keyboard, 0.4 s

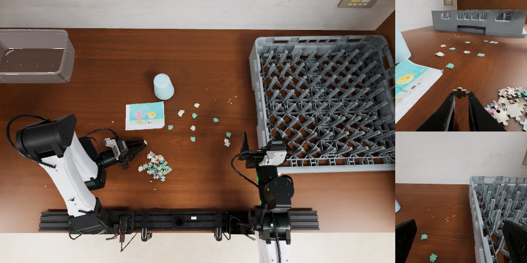R 195 709 214, -5 9 99, 100 2 5, 94. L -184 857 225, 89 12 43, 43 -1 -90, 16. Camera 885, 1 95 30, 100 -1 0

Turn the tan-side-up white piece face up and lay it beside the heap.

L> f1 s1 z12
